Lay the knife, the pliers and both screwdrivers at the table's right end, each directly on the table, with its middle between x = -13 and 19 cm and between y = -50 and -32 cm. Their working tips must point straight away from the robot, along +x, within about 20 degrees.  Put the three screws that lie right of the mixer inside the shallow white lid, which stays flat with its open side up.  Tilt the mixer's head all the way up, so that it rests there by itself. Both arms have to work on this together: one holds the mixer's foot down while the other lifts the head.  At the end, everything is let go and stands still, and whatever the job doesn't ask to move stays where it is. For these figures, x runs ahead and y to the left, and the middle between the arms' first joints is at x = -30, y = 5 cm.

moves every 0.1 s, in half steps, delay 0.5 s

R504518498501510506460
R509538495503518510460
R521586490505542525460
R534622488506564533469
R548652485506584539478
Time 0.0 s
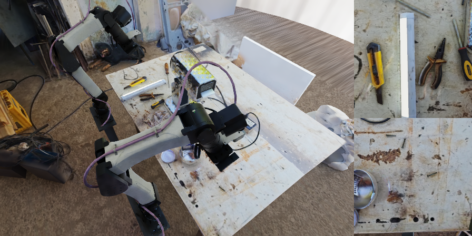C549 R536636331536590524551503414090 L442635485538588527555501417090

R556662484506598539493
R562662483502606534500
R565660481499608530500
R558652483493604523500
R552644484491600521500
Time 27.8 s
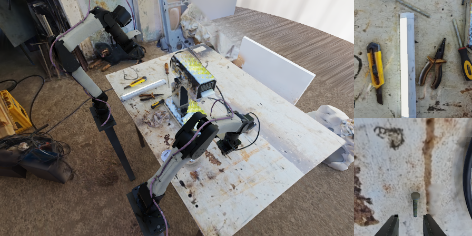C549 R560704367498600498586503550019 L442635485538589527555501417090

R502510502500500498495
R500510502500500500493
R500510500500500500494
R500508500500500500495
R500506500500500500495
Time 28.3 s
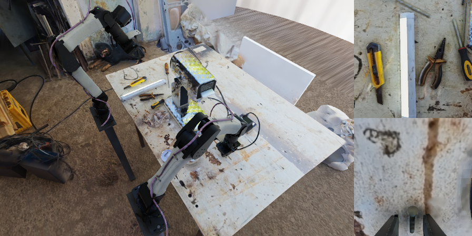C549 R560707367499600499585502553018 L442635485538589527555501417090

R500504500500500500495
R498504498
R498504498
R498502498
R498502498500500500506
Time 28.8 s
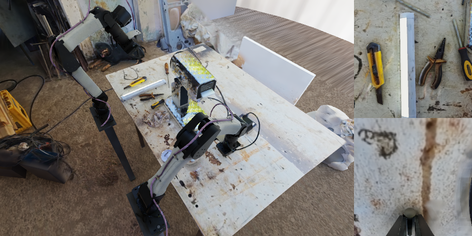C549 R561708367499600499585501553005 L442635485538589527555501417090

R496504500
R498502500
R498502498
R498502498
R498502498
R498502500
R498496498 L505516491500498500495
R498490498 L512530479498496502495
R498468498 L527568455496490504493
R498448500 L539592440498484504493
R489414489500504502500 L549616429498476504493
R484382480500510498500 L556622432500470502493
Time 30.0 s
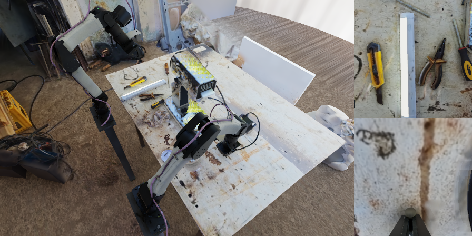C549 R561708367500600499585501553003 L442635485538589526555501417088

R465352456502526496500 L562622437500464498493
R448330431505540493500 L565624439500460496493
R419344404503554492500 L573626448500458496493
R396374389502562496500 L576628454500460496493
R376420389500566498500 L571610476501462494493
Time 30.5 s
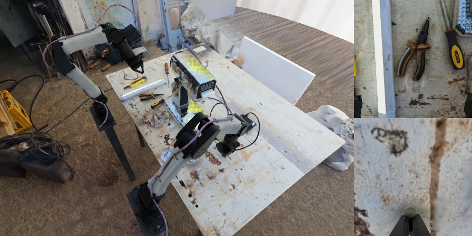C549 R559706366496600496585505552003 L449657468529594520555501416075

R368450392500566498500 L567594492501466492493
R365466430502568496500 L552558506503474490493
R371468465503568492500 L535534510505482491500
R376470524503570490500 L517514510505488493500
R372476566503570492500 L505508507504492496500
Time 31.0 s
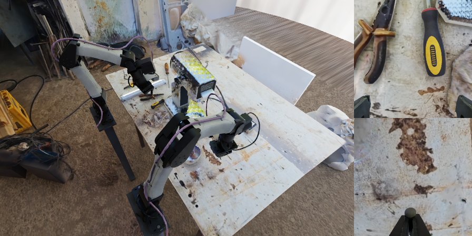C549 R542683348498600498596503526003 L459684453519596521566504425062

R381494585503572494500 L497508506504496502500
R392512584503578494500 L493510505504496504500
R415538577505580495500 L491512505504498504500
R432558581509578491500 L491510505504498504500
R451570579509574493500 L492508503504498504500
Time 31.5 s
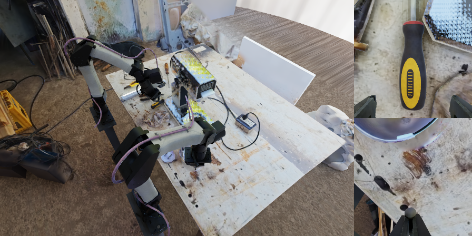C549 R514680343498600497600502493003 L467691453523595523573499432056

R460570584511566491500 L494506503
R477546576515554490500 L496504502
R488526565517542490500 L496502502
R501504546517528492500 L496502500
R506494535513518493500
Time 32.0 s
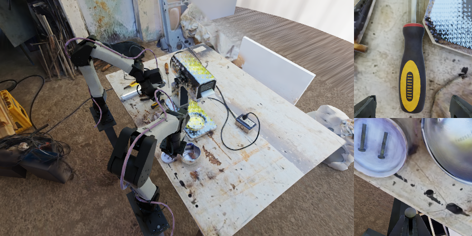C549 R494689355497600493593500463003 L467692454522595524574500433056

R507488523511512495500
R506488519508508497500
R504486517508506497500
R504486517506504497500
R504488515506502497500
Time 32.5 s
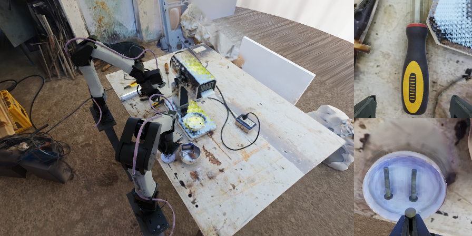C549 R488700363499600496580498441003 L466692454521594525574501433056

R504488515506500497500
R504488515506500497500
R503488512506500497500
R503488510
R501492506
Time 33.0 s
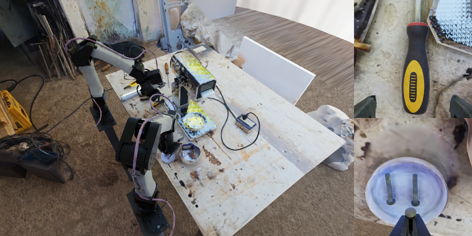C549 R488700364499600496578499438003 L466692454521595525574502433056

R502496502
hold
hold
hold
R506506497 L504508502502502498495
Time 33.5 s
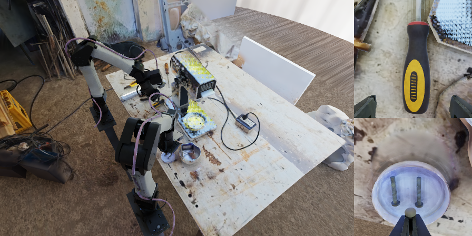C549 R488699366500600499578500438003 L466692454520595525574502433056

R511514495 L507518507504504496495
R517528490 L514538514509506491495
R520542484 L524550521512510487500
R516548480494498501500 L531550524512510487500
R508550481494496503500 L539540525510508485500
R502542484494496503500 L545530525508506485500
R502532486494496501500 L541528527508504487500
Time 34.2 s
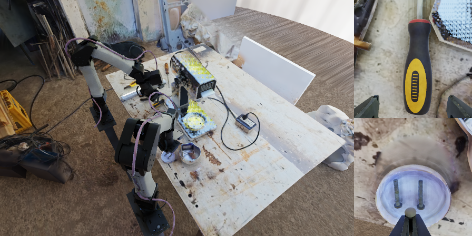C549 R489699367500600502578501438003 L465695454520594526574502433050

R500524486494498503514 L533522524505502491500
R500522484492498503510 L526516521505502491500
R498518482492498503506 L520506516505502493500
R498514480490498503500 L514500514503502494500
R498492482492498503500 L509500511502500496495
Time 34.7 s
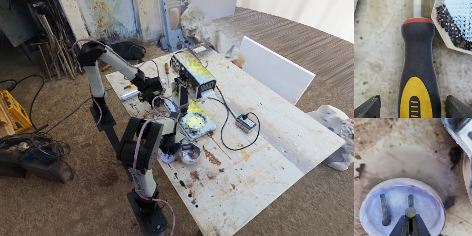C549 R491703366501600502578501438003 L467705456524593528571503430049

R498472484494500503500 L507500511502500496495
R497436490500502502500 L507500511502500496490
R496406498508504503500 L507500511502500498490
R483388506534514506540 L505502509502500498490
R471388509555522512540 L503500506502500498490
